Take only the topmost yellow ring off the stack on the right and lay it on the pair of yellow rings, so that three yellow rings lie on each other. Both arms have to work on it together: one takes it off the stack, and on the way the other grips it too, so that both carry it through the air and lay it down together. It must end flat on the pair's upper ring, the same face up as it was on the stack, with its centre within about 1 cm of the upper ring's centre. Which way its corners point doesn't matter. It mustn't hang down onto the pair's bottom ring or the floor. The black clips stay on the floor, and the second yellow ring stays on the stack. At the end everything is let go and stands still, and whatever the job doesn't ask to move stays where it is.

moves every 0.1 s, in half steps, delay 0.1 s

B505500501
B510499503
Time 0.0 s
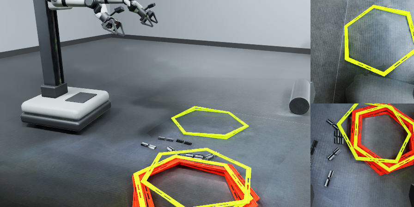C520 R454553664566565463471478407089e346500711 L500551793574566486465519408089e387500824

B515499505
B518498505
B519498505
B519497506
B519497506
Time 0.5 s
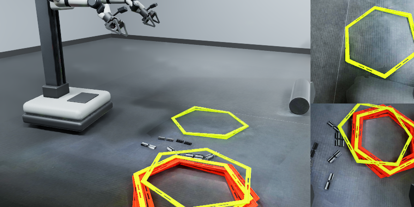C520 R459553664567565464472478407089e350500710 L504551793574566486466519408089e390500823

B519497505
B519498505
B519498505
B519498506
B519498506
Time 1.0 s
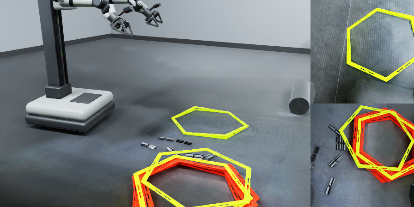C520 R466553663567565465473478406089e357500707 L510551793574566487467519407089e395500821

B519497506
B519497506
B519497505
B519498505
B519498505
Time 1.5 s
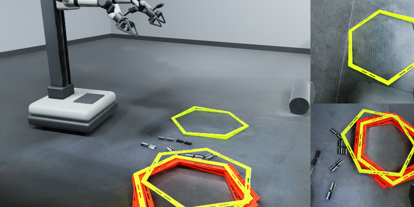C520 R474553662568565466475478406089e364500705 L515551793574566489469519407089e400500819

B519498505
B518497506
B518497506
B518497506
B519498506
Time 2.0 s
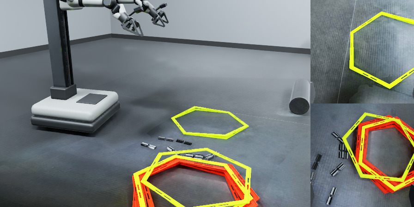C520 R481553662568565467476478406089e370500703 L520551793574566490470519406089e405500818

B519498505
B519498505
B519498505
B519497506
B519497506
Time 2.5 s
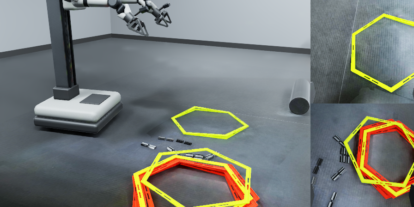C520 R488553662569565468477478405089e377500701 L526551793575566491471519406089e410500816

B519497506
B519497506
B519498505
B519498505
B519498505
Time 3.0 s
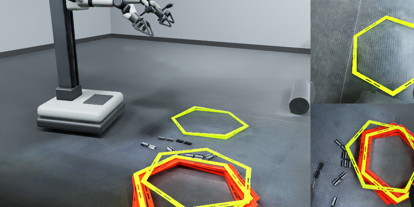C520 R496553661569565469479478405089e384500699 L531551793575566492473519406089e415500815

B519498506
B519498506
B519498506
B519497505
B519497505
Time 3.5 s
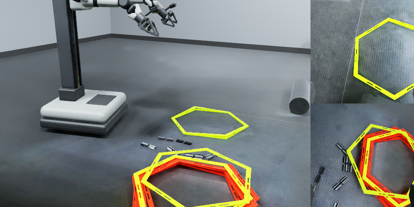C520 R503553661570565470480478405089e391500697 L537551794575566493474519405089e420500813

B519497505
B519498506
B519498506
B518498506
B518498506
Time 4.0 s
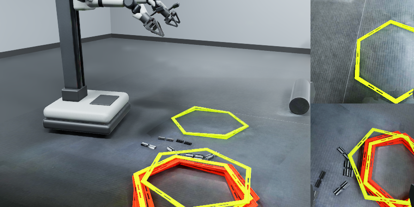C520 R511553661570565471482478404089e398500695 L542551794575566494476519405089e426500812

B518498505
B519498505
B519498505
B519498506
B519498506
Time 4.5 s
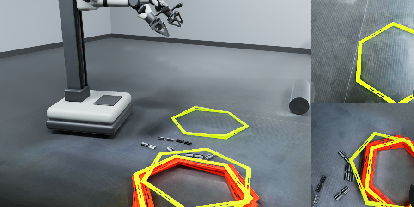C520 R518553661571565472483478404089e404500694 L547551794575566495477519405089e431500811

B519498505
B519499505
B519499506
B519499506
B519499506
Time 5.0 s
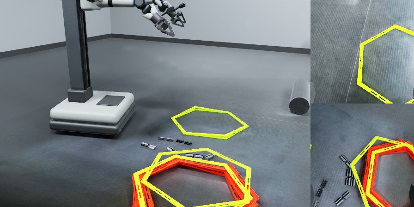C520 R525553661571565473484478404089e411500692 L553551795575566496479519404089e436500809

B519499505
B519498505
B519498505
B519498506
B519499506
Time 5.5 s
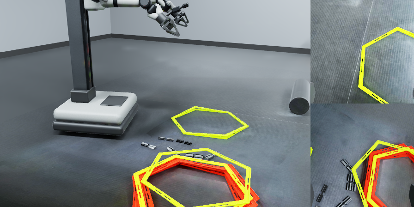C520 R532553661571565474486478404089e418500690 L558551795575566497480519404089e441500808

B519499506
B519499506
B519499505
B519499505
B519499505
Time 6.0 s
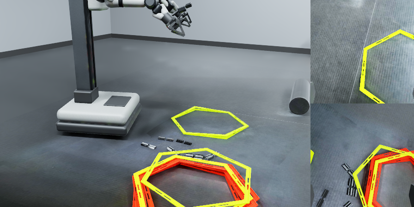C520 R540553662572565475487478403089e425500689 L563551796575566499482519404089e446500807

B519499505
B519499506
B519498506
B519498506
B519498506
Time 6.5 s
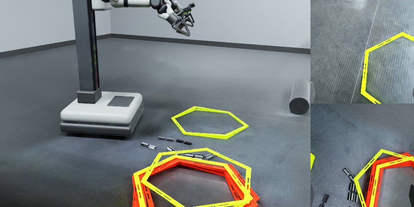C520 R547553662572565476489478403089e432500688 L569551797575566500483519403089e451500806

B519499505
B519499505
B519499506
B514499504
B509500502
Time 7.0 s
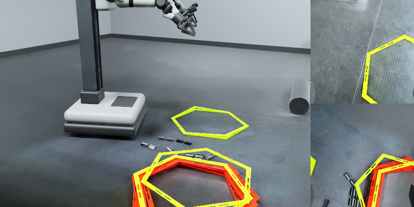C520 R555553663572565478490478403089e439500687 L574551798575566501484519403089e456500805

hold
hold
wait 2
R492524487502498502500 L498522488498502502500
R485550474504494503500 L497546478497502504500
R479566462505492505500 L494560469495502505500
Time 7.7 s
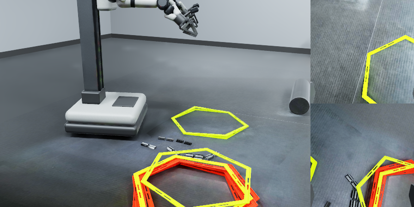C520 R556556663573566480492479403089e441500686 L575554798574567501485518403089e458499805

R478564456505494505500 L495558462494504503500
R485556462504494503500 L499552464496504502500
R495530474 L503530477
R495534474502494500500 L505530475496504501500
R494546470504492499500 L505542473496504501500
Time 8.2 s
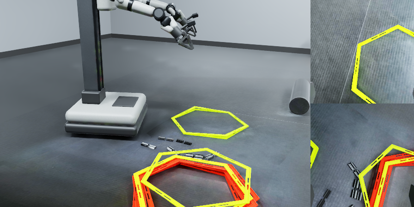C520 R551571655571569487498483401089e443498684 L573568792572570498483515403089e461499800

R485560462504494503500 L498558470497504504500
R491538477 L499536478
R502532486502496502500 L503532477496502501500
R506540481504492499500 L511536476496502499500
R499550476506492501500 L502554469496504502500
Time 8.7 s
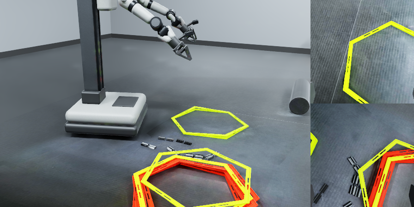C520 R546585648569572492503486401089e453494683 L572580787570571495480512403089e467497795

R504538487504496499500 L503542477
R498550502504496501465 L497552480496502502465
R504542512504494499465 L500534488498502502464
R491548493502496502478 L498548482496502502478
R494538487502496500500 L500532486
